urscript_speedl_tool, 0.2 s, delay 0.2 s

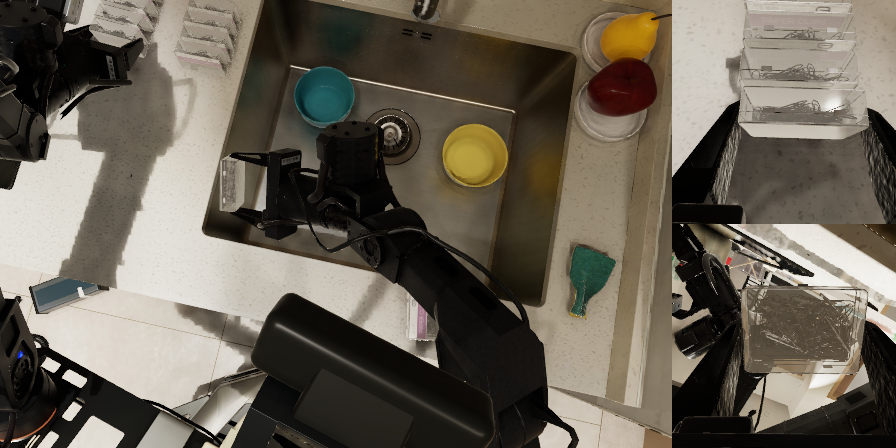R -128 621 151, -88 39 28, -8 46 -89, 66. L -318 650 373, 23 60 77, 96 -2 -28, 67. Camera 903, 0 99 16, 100 0 0

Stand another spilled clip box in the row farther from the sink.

speedl(in_tool([-0.006, -0.003, 0.003, 0.07, -0.09, 0.13]), a=5) # right
rq_move(108) # right
speedl(in_tool([0.006, 0.008, -0.006, -0.02, -0.01, 0.00]), a=5) # left
rq_move(29) # left
